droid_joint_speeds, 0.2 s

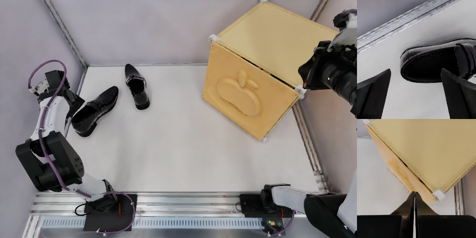R joints 4 72 124 -74 0 0, 255 -285 479, 93 7 -37, 8 -100 1, 0. L joints 22 91 73 -39 -25 -35, 335 494 147, 31 56 -77, 89 -45 3, 75. Camera -114 16 859, 51 3 -86, 1 -100 -3

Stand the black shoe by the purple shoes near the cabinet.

[0.00, 0.00, 0.00, 0.00, 0.00, 0.00, 1.00, 0.00, 0.01, 0.03, -0.03, 0.00, -0.03, 0.13]
